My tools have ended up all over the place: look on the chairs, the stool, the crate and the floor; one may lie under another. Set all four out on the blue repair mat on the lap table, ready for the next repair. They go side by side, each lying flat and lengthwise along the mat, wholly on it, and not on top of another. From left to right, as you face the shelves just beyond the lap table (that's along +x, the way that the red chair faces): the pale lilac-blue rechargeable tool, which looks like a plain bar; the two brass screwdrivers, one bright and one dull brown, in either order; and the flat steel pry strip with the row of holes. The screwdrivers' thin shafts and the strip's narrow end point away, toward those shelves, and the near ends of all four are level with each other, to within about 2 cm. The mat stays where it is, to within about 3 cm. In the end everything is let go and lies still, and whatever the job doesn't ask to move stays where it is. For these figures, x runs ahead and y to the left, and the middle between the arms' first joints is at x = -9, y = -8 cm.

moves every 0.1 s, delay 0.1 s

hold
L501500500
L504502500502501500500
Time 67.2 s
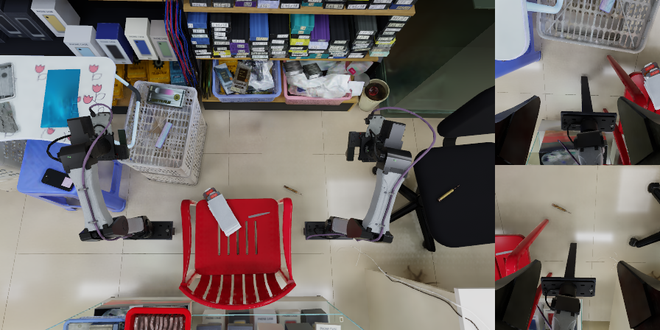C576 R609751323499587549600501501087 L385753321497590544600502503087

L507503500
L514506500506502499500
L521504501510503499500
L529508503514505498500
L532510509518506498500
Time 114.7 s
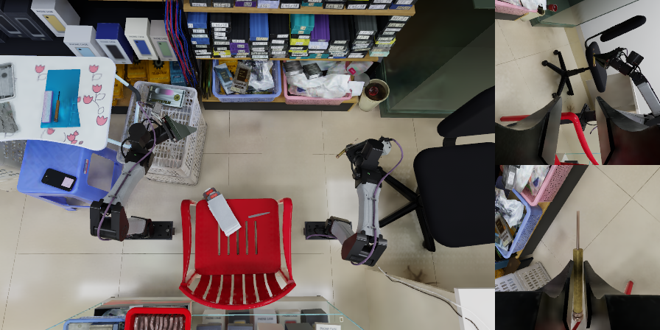C576 R612785340520565573558552438010 L458760346586507551526409469037

R427479527526499512490 L574524477482511476500
R427475526527499514490 L567520477483510478500
R427471525527499515490 L561518477483508480500
R428472523525500517490 L550513485487505484500
R427475520523501518490 L542509493489503488500
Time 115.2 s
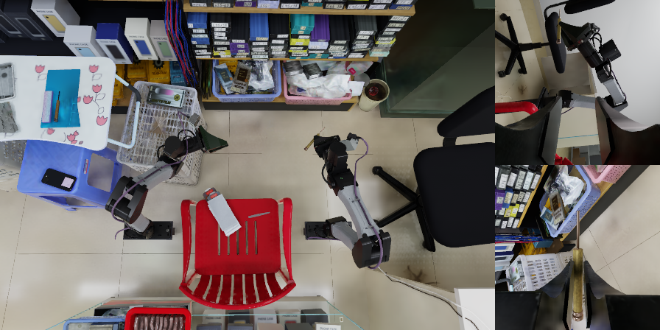C576 R577779349501544590556574463010 L487768335594494534499401487037

R427475514522501519490 L531505503493500492500
R428474509522502521490 L525500510496498495500
R430473501521502523490 L517502510498497497500
R433472496520502524490 L513508508498497498500
R441472490517503525490 L510515506496498500500
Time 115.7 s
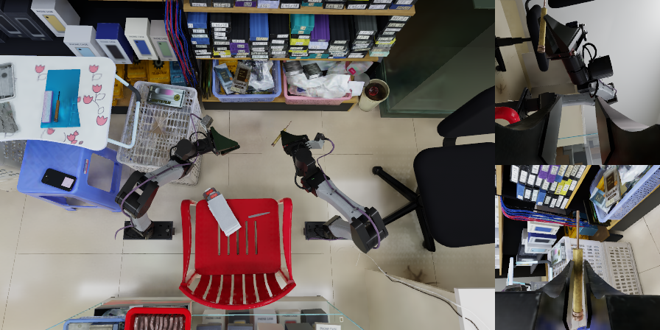C576 R542774351486523596544589485010 L496766334594488532490401491037

R448472488515503525490 L509517504496498500500
R460471488513504524490 L509516504497499500500
R468472489511504522490 L509515503497499501500
R481476491509504519490 L509516503497499501500
R488481494507504515490 L507513502497499501500
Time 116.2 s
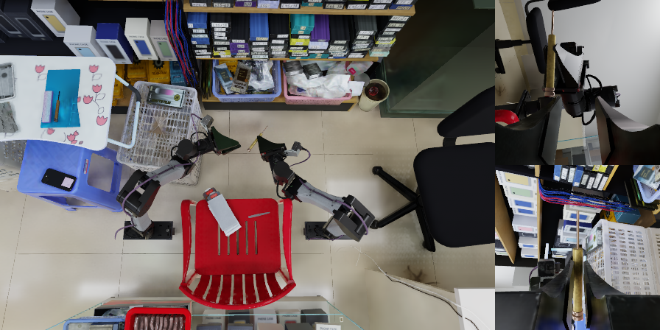C576 R519771344479507597525597498010 L497767335594488533490401492037

R496485497505504511490 L504507502
R499489499503503509490 L501501502
R501491500502503507490 L500498501
R501493500502502505490
R500495500501502504490
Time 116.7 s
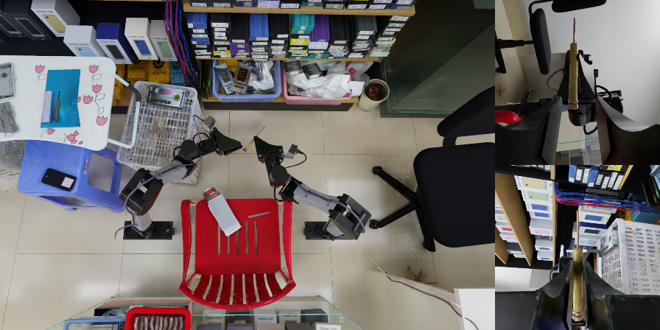C576 R517768343481502598517599502010 L499770335593489534490401494037

R500496500501501504490
R500497500501501504490
R500498500501501503490
hold
hold
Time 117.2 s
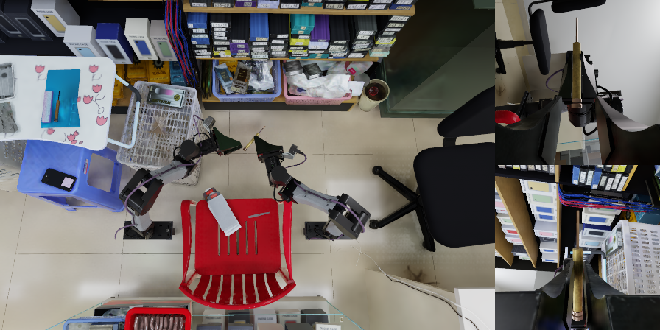C576 R517767343482500598513599502010 L499770335593489534490401494037

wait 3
R500502500
L501500500
R500502500 L502500500
L507499500498500499500
L511499500
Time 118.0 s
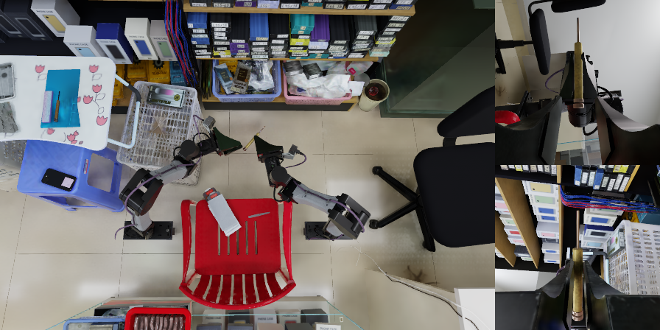C576 R517766343482499598512599503010 L499769335593489534490401494037

L515499501
L517500503498498500500
L516501505497498500500
L515503506497497501500
L510506506496498502500
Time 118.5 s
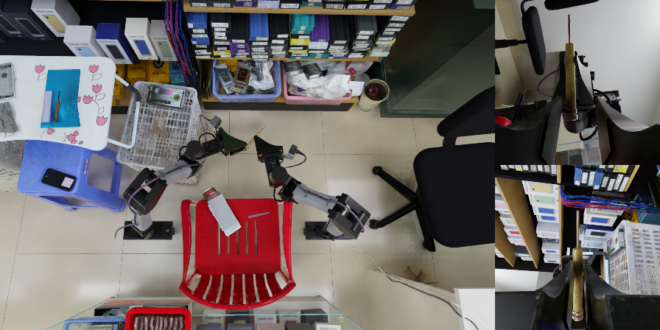C576 R517766343482499598512599503010 L505767334593486533487401493037

L506508506496498503500
L503508506496498503500
L502509505496498503500
L502509504497498502500
L502509504497499502500
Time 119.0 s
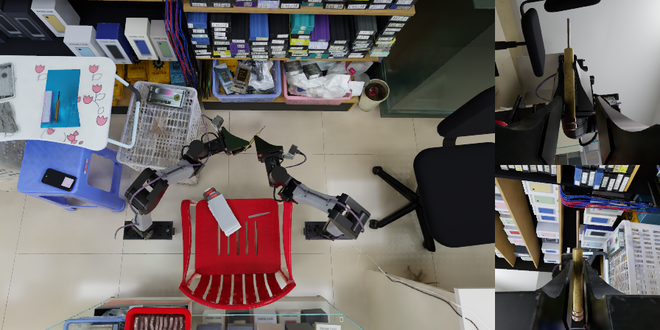C576 R517766343482499598512599503010 L507766335593486534487401494037

L501508503497499502500
L501506503497499502493
L500503502498499501493
L500501501499500501495
hold
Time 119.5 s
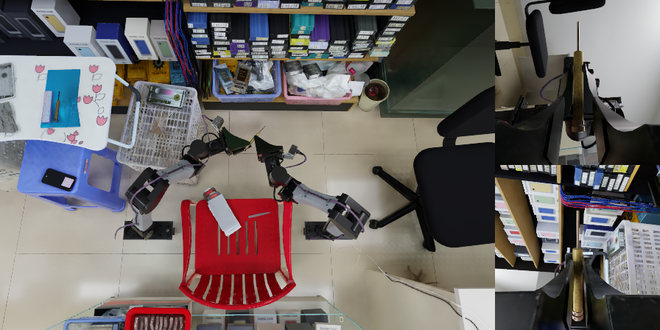C576 R517766343482499598512599503010 L507769336593489535489401496031

hold
hold
L500498499501500500491
L499498499501500499491
L499498499501500499495
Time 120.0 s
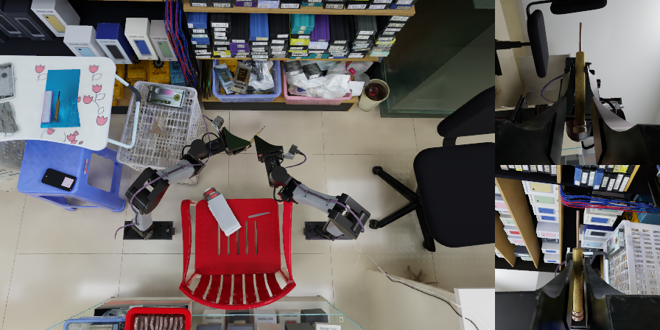C576 R517766343482499598512599503010 L508769336593489535490401497025

L500498499
L499498500
hold
L499498499501500499477
L500498499501500499477
L500499500501500500490
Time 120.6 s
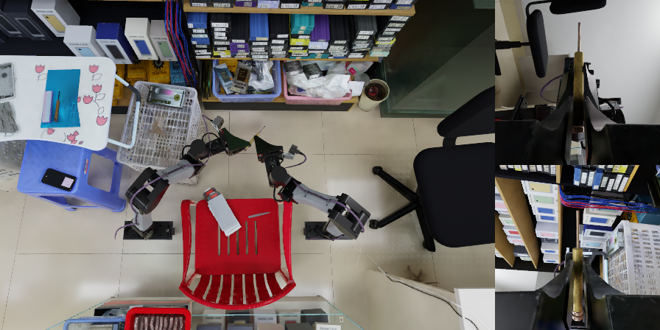C576 R517766343482500598513599503010 L508769336593489535489401497011

L500499500501500500490
L500499500501500500490
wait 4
R500500500500500500521
R500500500500500500521
R500500500500500500517
hold
hold
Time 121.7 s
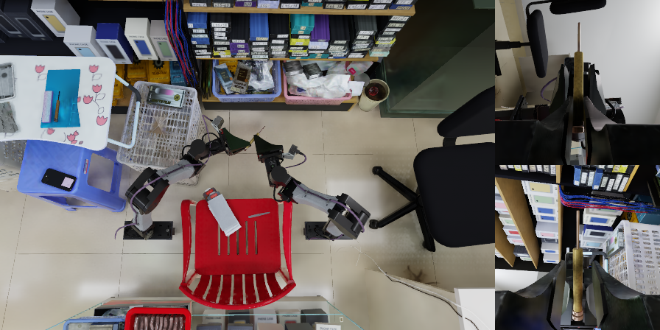C576 R517766343482500598513599503030 L508769336593489535489401497011

hold
R500500499
R500500498
R501500493
R502501488
R506499476 L499499499
R510493468 L498499499
R529488468501502501508 L492500498
R546483474501503501508 L487501496
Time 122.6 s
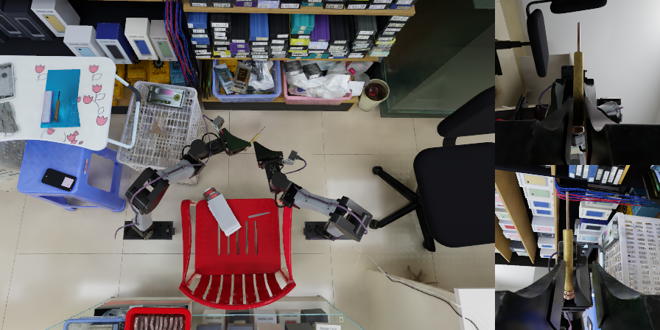C576 R517770335479502598514599502031 L508769336593489535490401496011

R565481483501504502529 L475501499501498502490
R574484488501504501524 L464500502502497505490
R571496489500502499522 L449490515506493508490
R562504485499499497509 L440481523510491511490
R545510484498497496505 L432481526512489516490
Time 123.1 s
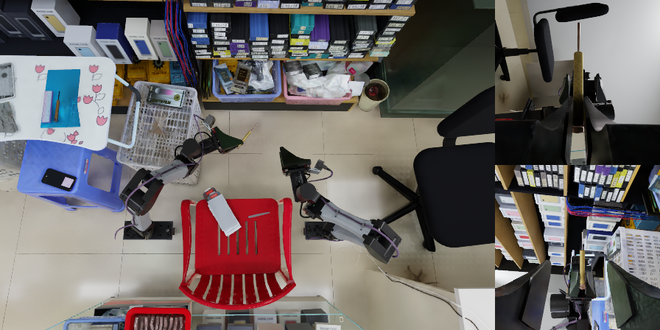C576 R544763328485497599510599504066 L498768340591490541493401491011

R534512485498496496500 L427488526511489521490
R520514489497495496500 L423496522508488525490
R514514491497496496500 L420499520506488527490
R506510494497496496500 L418498514506488527490
R502507495498497497500 L417494510506489527490
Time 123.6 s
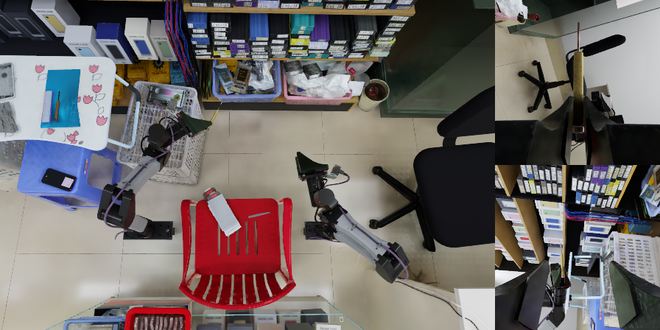C576 R557765324484498599511599504069 L466758355580500559519405474011

R500504497499498498500 L415492504505489526490
R501502497 L415492500504489525490
R501501497 L416493495503488525490
R501500498 L417493493503488525490
R501499498 L418490490503488525490
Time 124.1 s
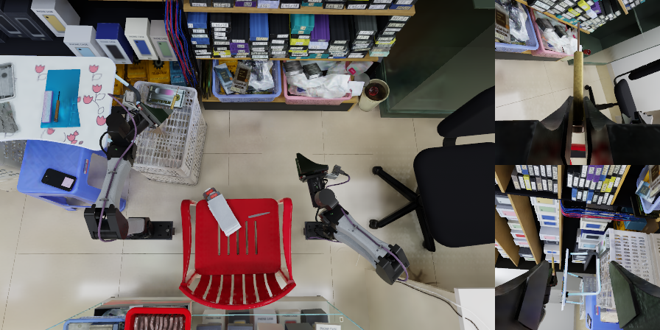C576 R557767323483500598513599502069 L429751363561514578554420472011

L417488488503488524490
L418487486502488524490
L419486485501488525490
L420490486500488526490
L420496489498488526490
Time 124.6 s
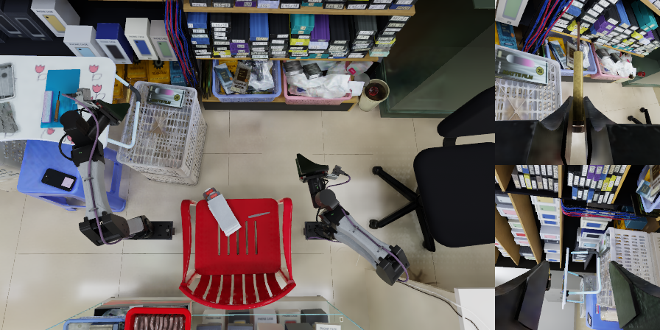C576 R558766323482500598512599503069 L392740363535521591582446481011

L417514495492489525490
L413527499488489524490
L413538499485490522490
L416542497484491521490
L426541494484493519490
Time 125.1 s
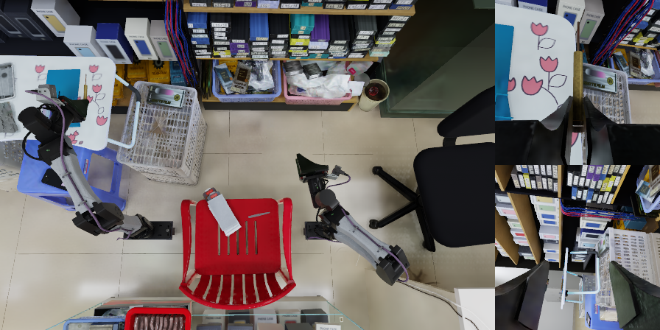C576 R558766323482500598513599503069 L356739365510529595597477497011

L433540492484495518490
L446537489485497514490
L455534488487497511490
L468529487488498507490
L478524488490499504490
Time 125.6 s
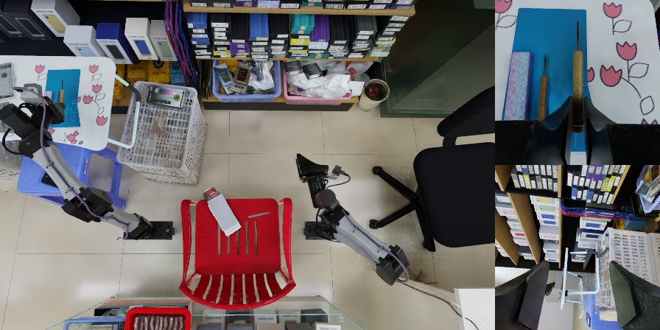C576 R558766323482500598513599503069 L331749365496541591600500505011

L487518490492499501490
L493516490493499499490
L496515491494499498490
L497514491495499497490
L497513492495499496490
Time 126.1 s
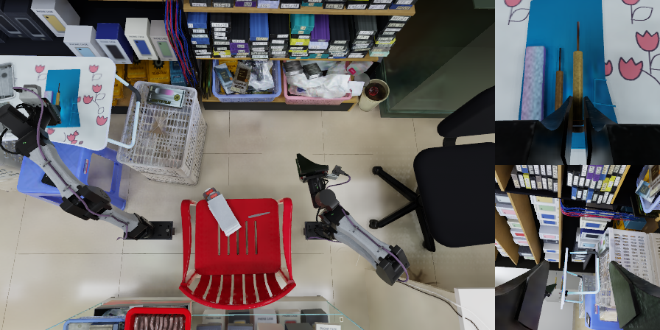C576 R558766323482500598513599503069 L327751364493544589600506505011

L498514492495499496490
L498514492495499495490
L499512493496499496490
L500509495497499497490
L502505498
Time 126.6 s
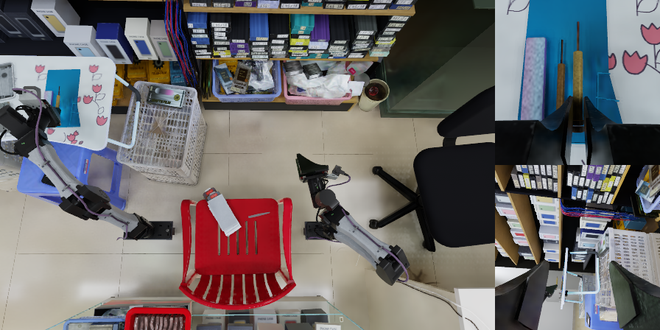C576 R558766323482500598513599503069 L326753363493547588600504506011

L502503499
L501502500
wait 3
L501504500
L501506500
L501511500
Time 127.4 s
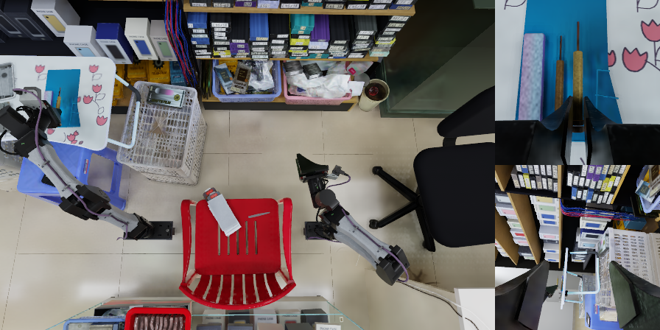C576 R558766323482500598513599503069 L326754362493549587600503506011

L500511501501501500490
L500507502502501502490
L499502503504501503490
L498499503505501504490
L499496502505501504490
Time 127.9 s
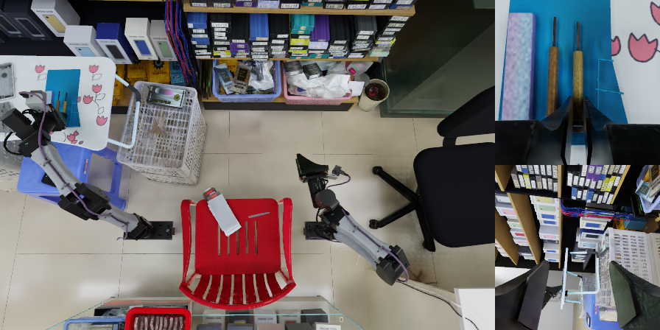C576 R558766323482500598513599503069 L327762362495552586600500506011

L501498501503501503490
L501499500502501502490
L501498499
L502499499
L502499499502500501514
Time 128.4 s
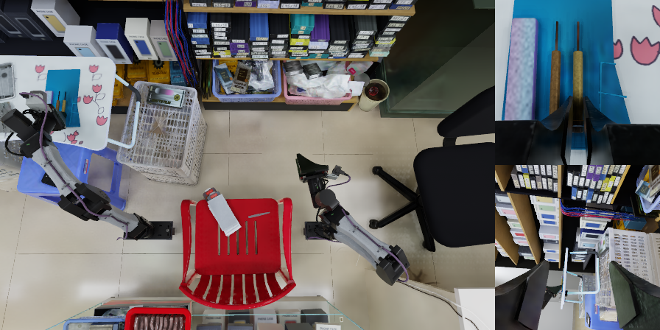C576 R558766323482500598513599503069 L326762362494550587600502505011

L502499499502500501508
L502498499501500501505
L504499498
L504497498
L504494498
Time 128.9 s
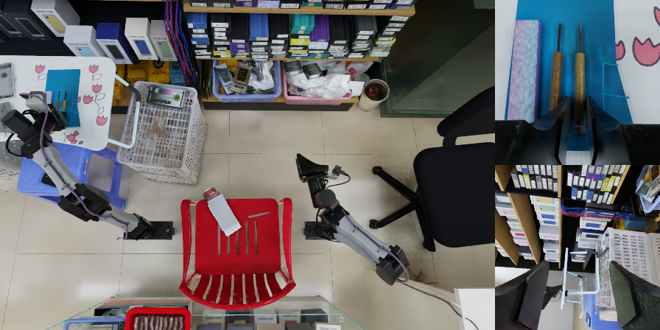C576 R558766323482500598513599503069 L326762363494548587600503506018

L503488497
L503483496
L503476493
L503470491
L502469488
L501472483
L501475481
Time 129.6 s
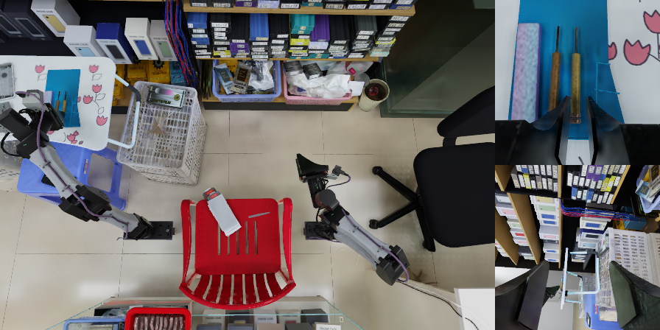C576 R558766323482500598513599503069 L327757360494550587600502506018

L502475481
L505474487503502502500
L507471492505503503500
L508471495506504504500
L508471497506504504500
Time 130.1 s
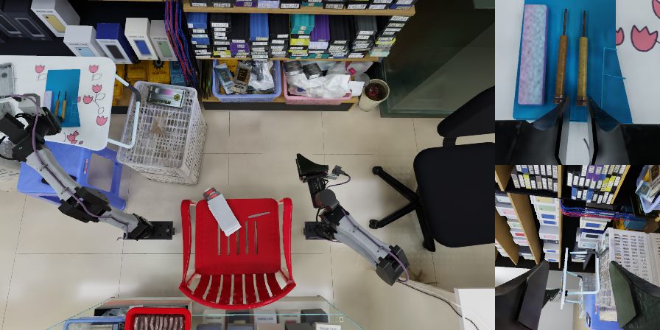C576 R558766323482500598513599503069 L325757356493553584600500508018

L507472497506503503500
L507473497505503503500
L505475497505502503500
L504482498504502502500
L502493499
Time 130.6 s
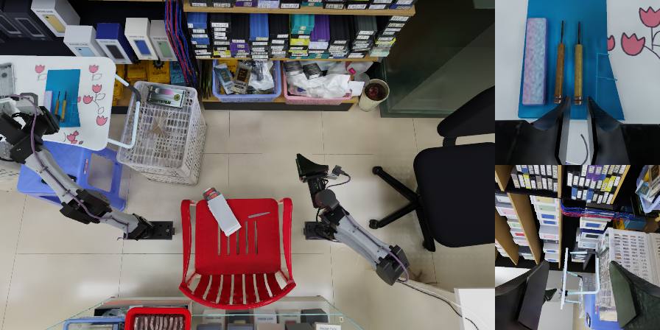C576 R558766323482500598513599503069 L327751355494549587600503506018

hold
L498506502
L498506502
L498506502
L498506502
L498505502
L498505501
L498505501
L498505501
L498505501
L498505501
L498504501
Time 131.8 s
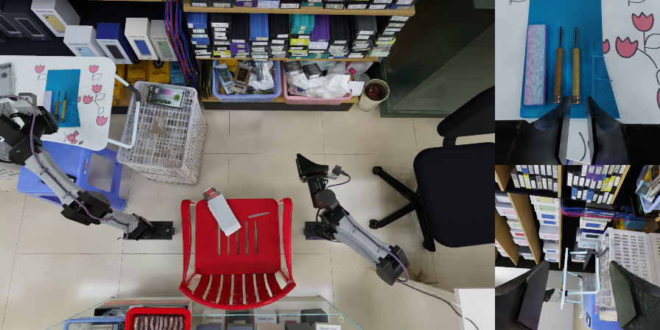C576 R558766323482500598513599503069 L327749355494548588600503505018

L499502501
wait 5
L501500500
hold
L507499500
L512498500499501501500
L524495499
L536493498499502502500
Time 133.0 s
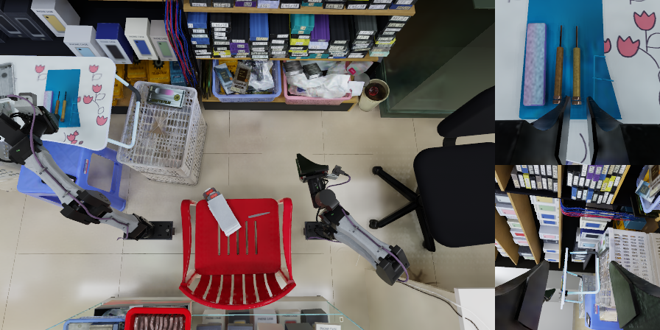C576 R558766323482500598513599503069 L327750355495548587600503505018

L554489495499504502500
L565482491500505503500
L575480484501505504500
L580484479501506504500
L584494474500506503500
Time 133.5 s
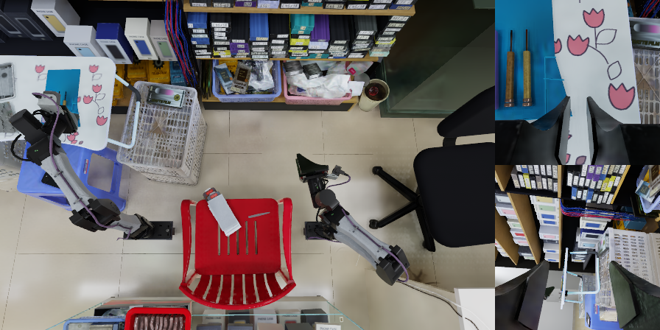C576 R558766323482500598513599503069 L350748355502550586600505495018

L582500473499507503500
L579511472498507502500
L576519472498508502500
L573530472496509501500
L569535476496510501500
